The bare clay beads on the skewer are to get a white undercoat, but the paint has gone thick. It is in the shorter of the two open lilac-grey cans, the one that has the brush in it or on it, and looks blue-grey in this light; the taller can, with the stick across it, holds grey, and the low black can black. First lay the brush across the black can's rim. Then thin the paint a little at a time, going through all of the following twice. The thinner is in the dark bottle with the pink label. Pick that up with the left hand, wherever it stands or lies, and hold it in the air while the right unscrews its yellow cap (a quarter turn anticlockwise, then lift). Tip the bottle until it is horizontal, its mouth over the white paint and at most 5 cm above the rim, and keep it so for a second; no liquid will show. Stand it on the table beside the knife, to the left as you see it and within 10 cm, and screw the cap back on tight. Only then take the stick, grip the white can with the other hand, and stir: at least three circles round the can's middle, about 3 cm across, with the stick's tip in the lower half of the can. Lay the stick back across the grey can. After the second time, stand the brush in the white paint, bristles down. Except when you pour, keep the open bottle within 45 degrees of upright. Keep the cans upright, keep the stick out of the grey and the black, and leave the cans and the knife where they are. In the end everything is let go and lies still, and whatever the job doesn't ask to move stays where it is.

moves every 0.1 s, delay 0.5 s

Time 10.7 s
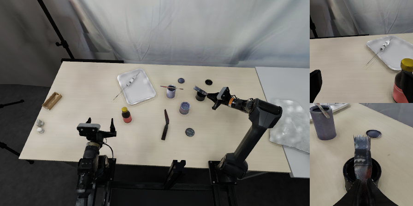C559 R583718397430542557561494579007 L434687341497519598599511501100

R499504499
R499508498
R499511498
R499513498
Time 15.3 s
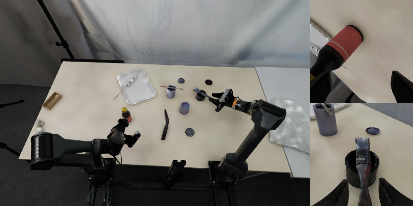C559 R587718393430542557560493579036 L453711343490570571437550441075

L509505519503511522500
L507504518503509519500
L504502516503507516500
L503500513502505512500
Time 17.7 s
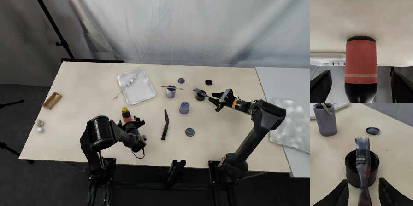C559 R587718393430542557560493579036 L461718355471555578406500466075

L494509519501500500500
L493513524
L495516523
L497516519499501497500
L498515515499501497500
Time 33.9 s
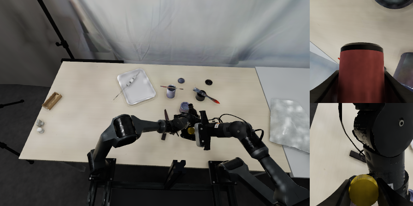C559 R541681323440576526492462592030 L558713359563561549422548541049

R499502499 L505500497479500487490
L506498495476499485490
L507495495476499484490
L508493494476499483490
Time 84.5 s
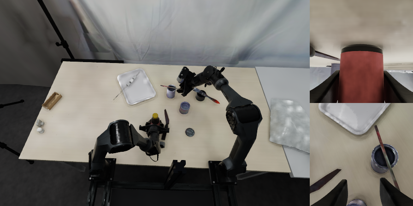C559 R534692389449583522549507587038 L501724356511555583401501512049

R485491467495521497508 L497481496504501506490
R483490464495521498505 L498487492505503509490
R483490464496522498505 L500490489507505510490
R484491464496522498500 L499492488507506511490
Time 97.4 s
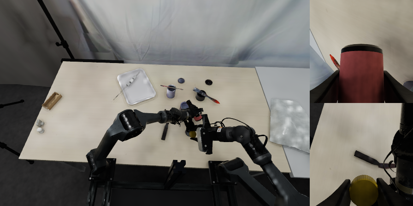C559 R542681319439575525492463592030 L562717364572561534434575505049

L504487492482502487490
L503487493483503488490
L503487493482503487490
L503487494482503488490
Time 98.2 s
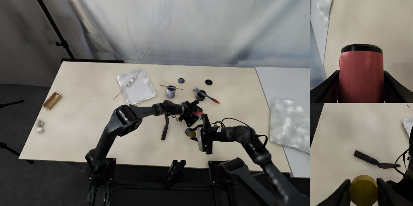C559 R542681319439575525492463592030 L563712363586550513455585471049

L504495494497503496490
L504495495497503496490
L503496496497502497490
L502496497
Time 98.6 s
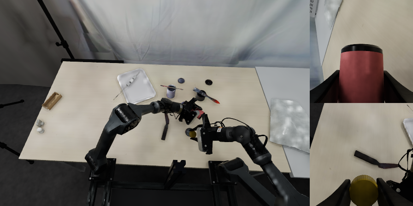C559 R542681319439575525492463592030 L563711363588547510460584464049

L501497499
L501498500
hold
hold
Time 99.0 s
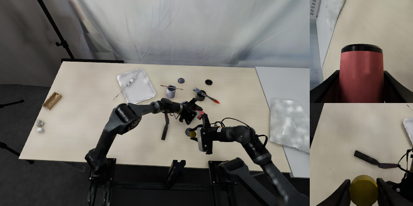C559 R542681319439575525492463592030 L564710362589545507461584463049

hold
hold
hold
hold
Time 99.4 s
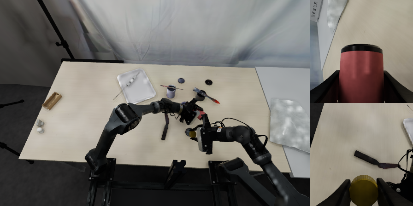C559 R542681319439575525492463592030 L564710361590544506461584462049

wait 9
L500502500504500502490
L500504500507500504490
L500507502513499508490
L500510500518499511490
L501510499521500513490
L500510499523501514490
L498508500523501515490
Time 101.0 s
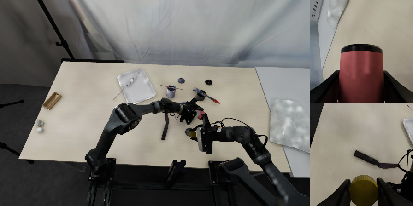C559 R542681319439575525492463592030 L564710362589545508461584463049

L496507501524502516490
L495505503524502516490
L494504504525502516490
L494501505525502516490
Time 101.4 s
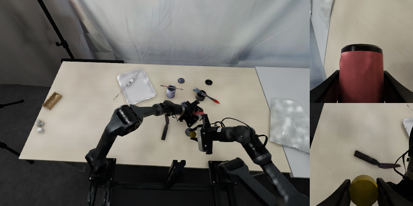C559 R542681319439575525492463592030 L564714363583552517451585479049

L494500505525503516490
L495498505524503516490
L495498505524503517490
L496496503523503516490
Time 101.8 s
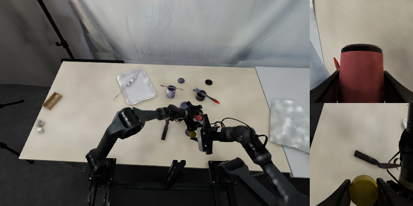C559 R542681319439575525492463592030 L563717363575560528438579499049

L497495501520502514490
L490490490516503512490
L482483480514504511490
L484485482510503508490
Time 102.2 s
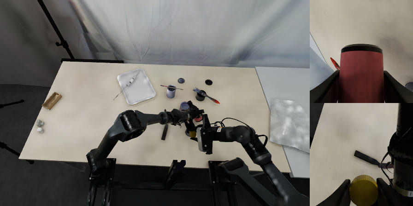C559 R542681319439575525492463592030 L562718364568562540428566519049

L479483482509503507490
L473482481508502506490
L473485484508502506490
L468489489509499507490
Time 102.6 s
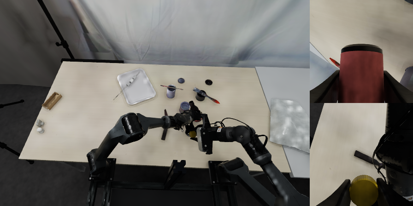C559 R542681319439575525492463592030 L560716362561563548421553531049

L462493494511497508490
L468495498509497507490
L466498505511494508490
L463499510513492509490
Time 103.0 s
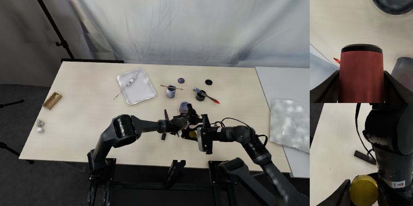C559 R542681319439575525492463592030 L553711355560563549420548536049

L456500510514490510490
L453499508514490511490
L454496504512491510490
L456493501512492510490
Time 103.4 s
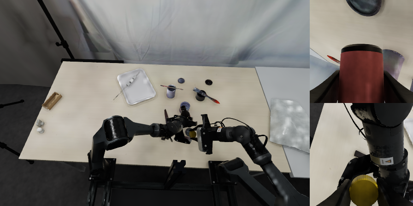C559 R542681319439575525492463592030 L544710353554564554416541536049

R494501504500500499490 L458493501511492510490
R488502509499499498490 L458493501511491509490
R482504514498499497490 L459496502510491510490
R480505519498499496490 L460497503510491510490
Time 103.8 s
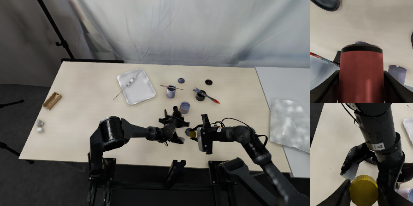C559 R542681319439575525492463592030 L530712355542563566409529530049

R478505521498499495490 L462500503510492510490
R478505521499499495490 L464502503510492510490
R476506522499499494490 L467505502509493509490
R475506522498499494490 L470508502508493509490
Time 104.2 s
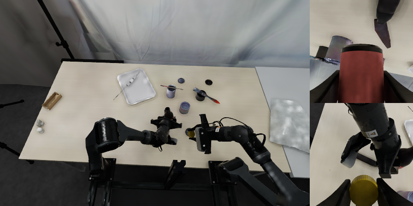C559 R539681320439576523490463593030 L518711355531560574405519524049

R474507523498498494490 L474513501507494510490
R473507523498498494490 L477516501506495510490
R471508524498498494490 L481517501506497508490
R470508525498498494490 L484516501505498507490
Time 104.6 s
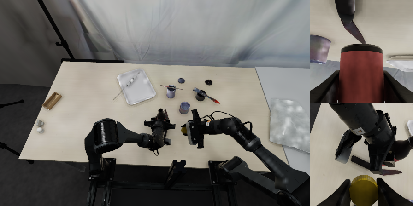C559 R532683326443579520487467593030 L509712356520557579402511517049

R468509526498497493490 L489515502505499506490
R467509527498497493490 L493513502506501505490
R468510526497497493490 L494511502506501505490
R471510522496497493490 L495508503506502505490
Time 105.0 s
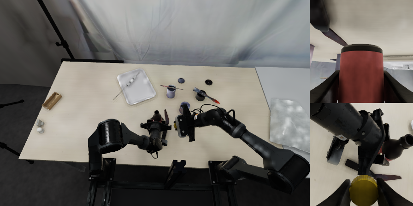C559 R523686333448584516482472594030 L503718356512557581401505511049

R478509515497497493490 L495504503506502505490
R482508512497497494490 L495503502504502505490
R485507509498498495490 L495503501503502505490
R487507508498498495490 L494503500503502505490
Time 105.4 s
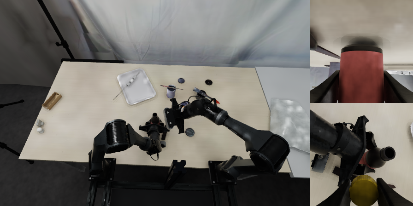C559 R513688343453587512478475594030 L501724355510557582400504509049

R489506507498498495490 L494503500503502505490
R493505504498499496490 L494503500503502505490
R495504503499499497490 L495503500502501504490
R494504503499499497490 L495502500501500503490
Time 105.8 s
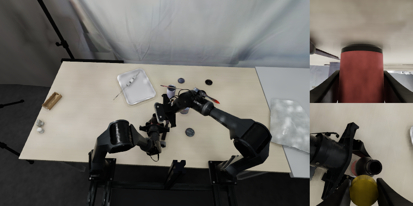C559 R506690348457590509475479594030 L501724356510555583400504509049

R493505504499498497490 L495502500
R493505504499498497490 L496502500
R493505503499498497490 L497502500
R496504501499499497490 L498502499
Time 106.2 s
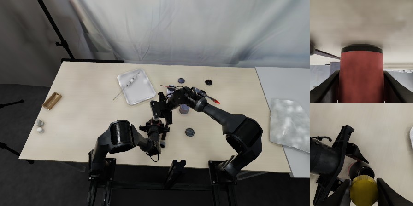C559 R503691350459591507474481595030 L501724356510553584401502511049

R498503500 L498502499
R499503499 L499502500
R499503499
R499503499
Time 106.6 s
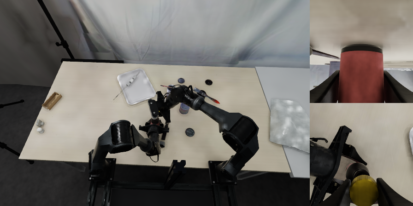C559 R501692352460591506473481594030 L501724356510553585401501511049

R499503499
R500502499
hold
hold
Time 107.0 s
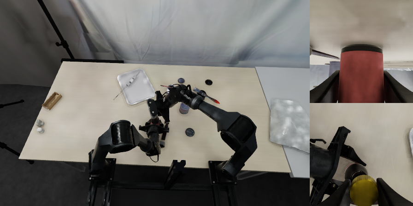C559 R501692353460592506473482595030 L501724356510553585401501511049

hold
hold
R500507500499500498490
R501513500499500497490
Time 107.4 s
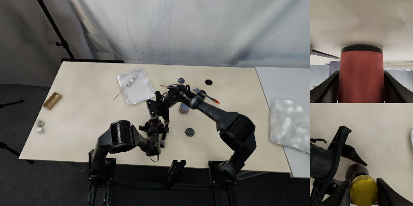C559 R501692352462592505472483594030 L501724356510553585401501511049

R501517500499501497490
R501517500499501497490
R501517500
R500516501
R499513503500500499490
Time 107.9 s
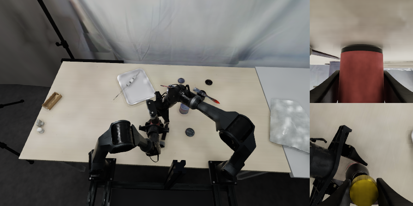C559 R501694352463593505472484594030 L501724356510553585401501511049

R497509504499500499490
R497508504498500497490
R497510503496500495490
R499510501494500493490
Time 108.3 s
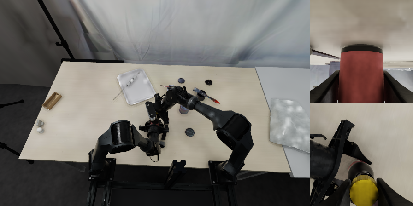C559 R501699352466594503472486595030 L501724356510553585401501511049

R501508500494500492490
R501506500496500494490
R501507500497501495490
R501508499497502495490
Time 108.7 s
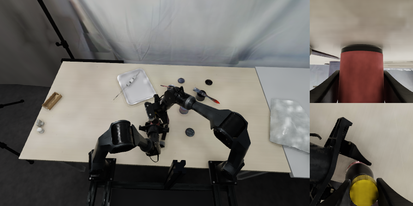C559 R500702353469595501471489595030 L501724356509553585401501511049

R501508500497506496490
R501508500498509498490
R501507500499515499490
R501507500499520499490
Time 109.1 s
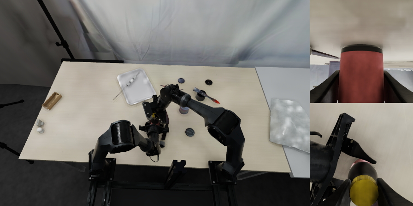C559 R500703353475597496471497596030 L501724356509552585401501511049

R501507500500524500490
R501506501500525500490
R501505501501526500490
R501505500500526500490
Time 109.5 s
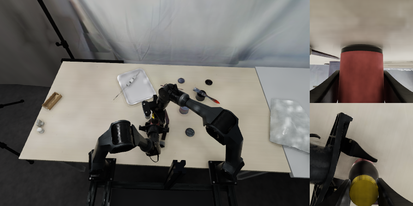C559 R500703353477597495480500598030 L501724356509552585401501511049

R501505500500526501490
R501505500500526501490
R501505500500526501490
R501505500500526501490
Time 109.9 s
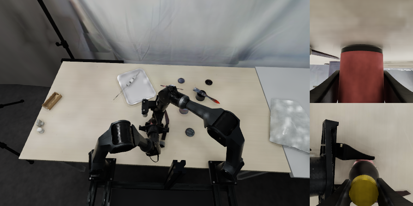C559 R500704353478597501506500600030 L501724356509552585401501511049

R502505500501526500490
R501505500501526500490
R501505500500526501490
R502505500500526501490
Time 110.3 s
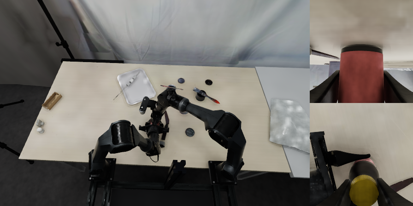C559 R500704353479597508534500594030 L501724356509552585401501511049

R501505499500526501490
R501505499500525501490
R501505500500525500490
R501505500500525500490
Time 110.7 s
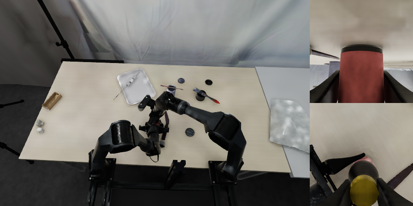C559 R500704353483597515560499580030 L501724356509552585401501511049

R501505500500526500490
R501505499500526500490
R501505499499526500490
R501505500499526500490
